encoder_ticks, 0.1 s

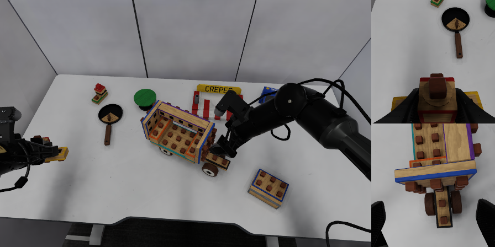R joints 22 95 -74 28 58 -50, 320 -81 199, 13 50 -86, 87 -47 -14, 88. L joints 8 49 -45 0 52 1, 235 342 245, 60 10 -79, 15 -99 -1, 31. Camera 20 -8 695, 56 4 -83, 7 -100 0
2294,3124,1202,2366,2707,1477,88,2144,2605,1533,2049,2636,2058,31

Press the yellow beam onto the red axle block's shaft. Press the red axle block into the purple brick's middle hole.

2314,3123,1216,2331,2662,1451,88,2149,2596,1534,2057,2622,2045,0
